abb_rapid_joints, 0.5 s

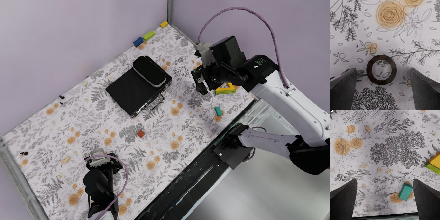R joints -5 68 65 -55 0 1, 269 -329 199, 54 -4 -84, -10 -100 -1, 71. L joints -21 91 24 33 -1 0, 333 182 19, 78 -28 -57, -34 -94 -1, 67. Camera 152 -10 765, 24 -20 -95, -66 -75 0
T_ROB_R: MoveAbsJ [-4.9,68.5,65.4,-54.6,-0.1,0.6], vmax, fine, tool0;
T_ROB_R: g_MoveTo 70.8;
T_ROB_L: MoveAbsJ [-20.8,90.7,23.6,33.0,-0.7,0.2], vmax, fine, tool0;
T_ROB_L: g_MoveTo 67.2;

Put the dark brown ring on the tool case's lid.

T_ROB_R: MoveAbsJ [-4.8,68.5,65.7,-54.6,0.0,0.6], vmax, fine, tool0;
T_ROB_R: g_MoveTo 69.9;
T_ROB_L: MoveAbsJ [-20.9,92.3,23.7,34.5,-1.2,0.0], vmax, fine, tool0;
T_ROB_L: g_MoveTo 60.6;
